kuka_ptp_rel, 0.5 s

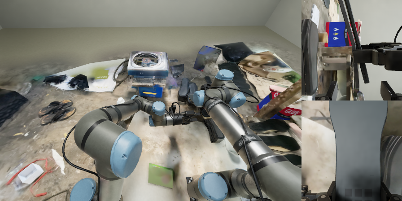R joints -84 -82 -112 -77 91 1, 424 -394 219, 0 0 -100, 9 -100 0, 63. L joints -121 -115 -100 -146 -35 91, 378 -334 220, 9 -100 0, 0 0 100, 66. Camera -54 -4 928, 64 -3 -77, -4 -100 0

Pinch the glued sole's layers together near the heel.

R: PTP_REL {A1 -2.06, A2 4.43, A3 -6.69, A4 7.96, A5 0.12, A6 -0.53}
R: GRIP(24.0)
L: PTP_REL {A1 0.02, A2 0.02, A3 -0.06, A4 0.06, A5 0.04, A6 -0.01}
L: GRIP(66.1)
